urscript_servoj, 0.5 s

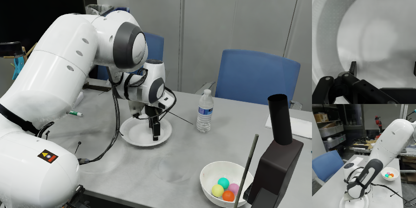R joints 9 55 2 -92 -3 147 60, 659 131 2, 0 1 -100, 73 69 1, 89. Camera -172 -401 780, 72 45 -53, 53 -85 0
servoj([0.1525, 0.9572, 0.0412, -1.6107, -0.0531, 2.5637, 1.0395])
rq_move(0)

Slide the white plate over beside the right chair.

servoj([0.1320, 1.0645, 0.0305, -1.4833, -0.0583, 2.5435, 1.0083])
